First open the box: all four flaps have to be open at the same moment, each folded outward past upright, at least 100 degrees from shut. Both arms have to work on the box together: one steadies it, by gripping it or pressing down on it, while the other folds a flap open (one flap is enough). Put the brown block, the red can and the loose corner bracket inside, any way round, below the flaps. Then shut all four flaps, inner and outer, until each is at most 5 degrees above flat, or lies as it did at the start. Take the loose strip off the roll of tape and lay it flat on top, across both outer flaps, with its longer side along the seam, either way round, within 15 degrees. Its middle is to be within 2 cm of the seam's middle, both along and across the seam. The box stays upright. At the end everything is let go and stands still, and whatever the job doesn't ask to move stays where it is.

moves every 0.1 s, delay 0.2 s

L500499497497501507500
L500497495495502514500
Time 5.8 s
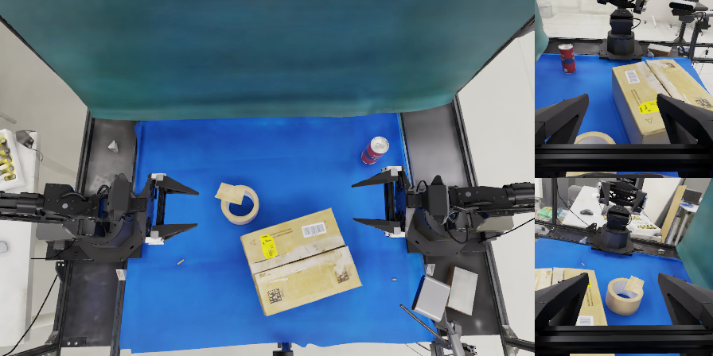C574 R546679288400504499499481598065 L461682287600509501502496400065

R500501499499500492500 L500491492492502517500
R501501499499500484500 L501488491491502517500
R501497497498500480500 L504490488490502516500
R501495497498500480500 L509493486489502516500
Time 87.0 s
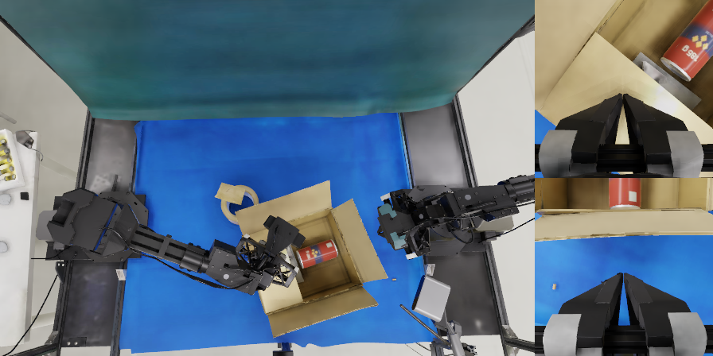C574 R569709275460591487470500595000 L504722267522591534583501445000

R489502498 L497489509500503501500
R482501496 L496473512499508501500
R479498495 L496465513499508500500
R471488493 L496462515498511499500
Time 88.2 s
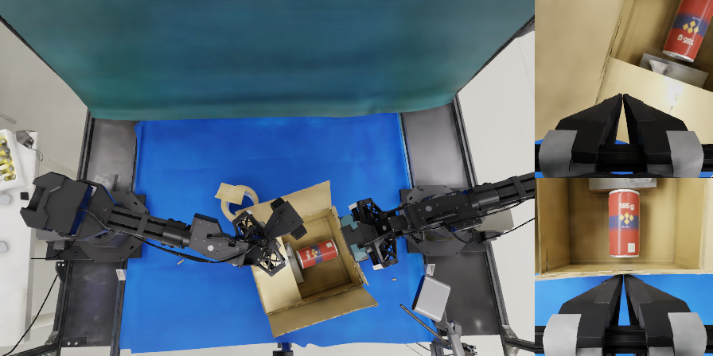C574 R548707269462592487470501595000 L501710274529593522557501418000

R474523492 L490479518499514498500
R479530494 L488477519499517499500
R486524495 L490481517499512499500
R493525497 L488481518499512499500
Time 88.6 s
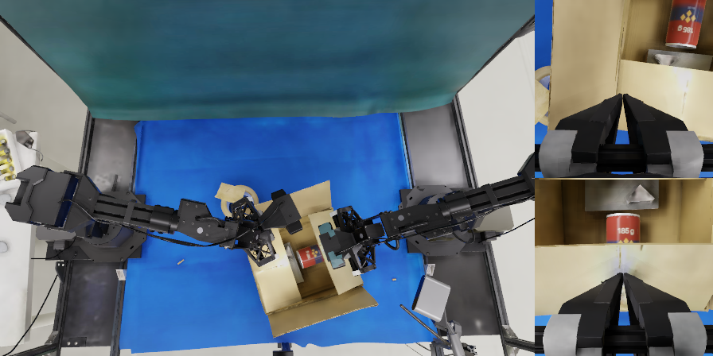C574 R539715267462591488470500595000 L499705279533593515539501408000

R496527497 L485480519499516500500
R498520498 L483479523499519499500
R499511499 L483480526499519498500
R499490495499502500500 L484486521498516498500
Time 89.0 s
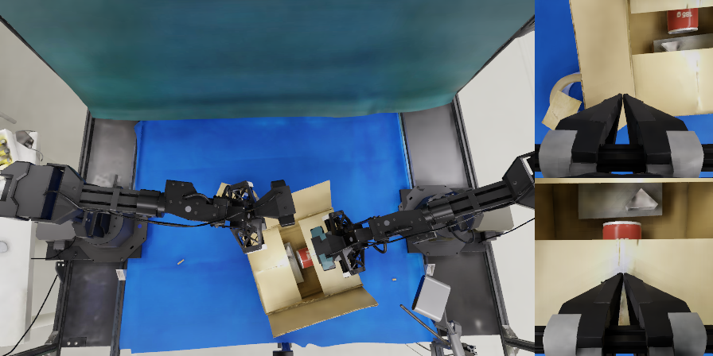C574 R536724266461591488471500596000 L496699284535593508518502402000

R499477492498504499500 L487491517498513498500
R497470490498505499500 L489495512498510498500
R494468490498504501500 L491496510499508498500
R494473489499505502500 L492496508499507498500
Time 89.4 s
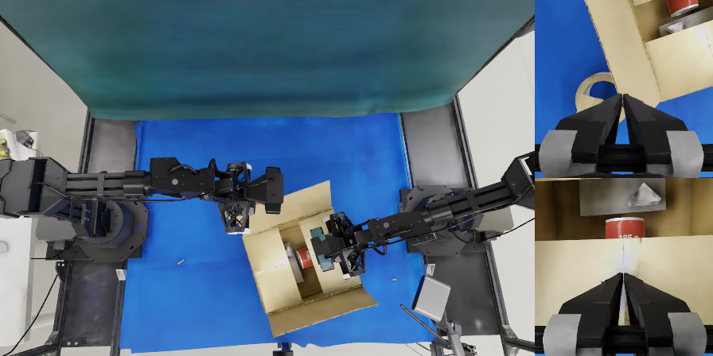C574 R537722265463592488474502597000 L492695291537593500497501400000

R494477489499506502500 L493497508499506498500
R495481489499506502500 L494498507499505498500
R494483490499505502500 L494498506499504498500
R494484492499504502500 L495498505499504498500
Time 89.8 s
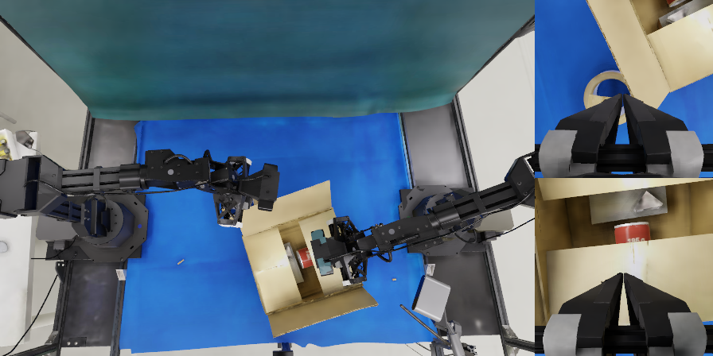C574 R537716261464593490481504598000 L490695294537593496486501401000

R494485493499503502500 L495498505499503498500
R495486493499504502500 L495498505499503499500
R495487492499504502500 L495497506499503499500
R495489493499502502500 L496497504
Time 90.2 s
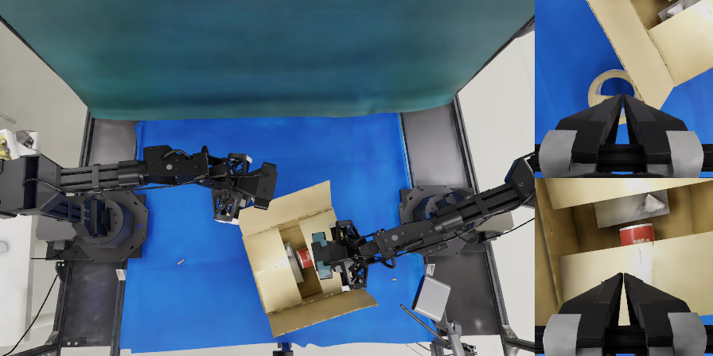C574 R536713259464593491487504599000 L489696295537593494480502402000

R495491495 L496497503
R495493498 L497497501
R495493498 L497497501
R495493498 L497497501
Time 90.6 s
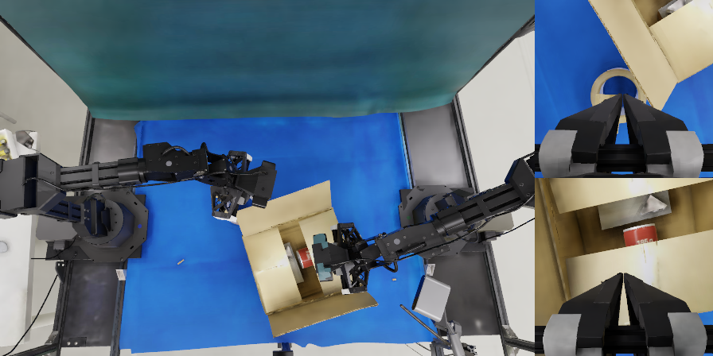C574 R537712258463593492489505599000 L489696296537593493477502403000

R495494498 L497497501
R496495498 L497498501
R498497499
hold
hold
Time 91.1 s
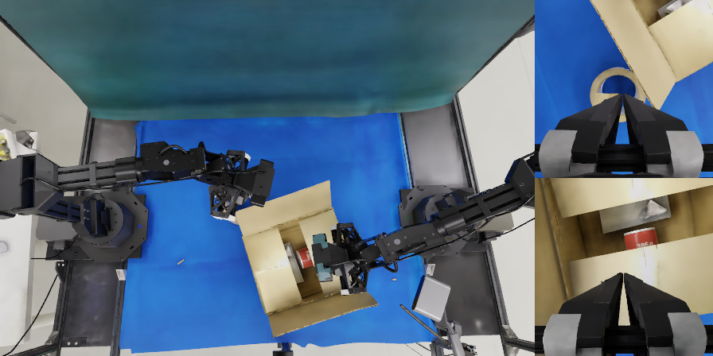C574 R535710257462592491489505599000 L488695296537592492477501403000

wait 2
R499490488499508499500 L497503505500508499500
R499481477499515498500 L493507509500516500500
R500485480500510498500 L494506510500511500500
R500484479501509499500 L494507508499510501500
